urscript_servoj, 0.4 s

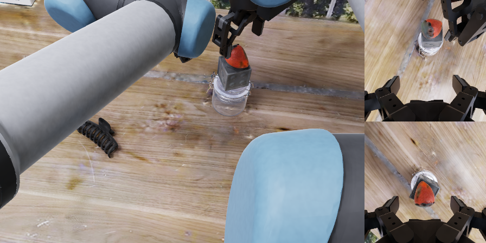R joints -173 -56 66 -100 -90 136, 698 -27 208, -1 0 -100, -78 62 1, 85. L joints -199 -67 88 -125 -104 45, 671 91 222, 14 -31 -94, -91 -41 0, 85. Camera 97 3 796, 56 8 -83, 14 -99 0
servoj([-3.0198, -0.9809, 1.1577, -1.7390, -1.5729, 2.3682]) # right
rq_move(1) # right
servoj([-3.4815, -1.1750, 1.5333, -2.1754, -1.8231, 0.7819]) # left
rq_move(1) # left

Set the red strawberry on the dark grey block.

servoj([-3.1013, -1.1020, 1.2196, -1.6900, -1.5726, 2.2879]) # right
rq_move(0) # right
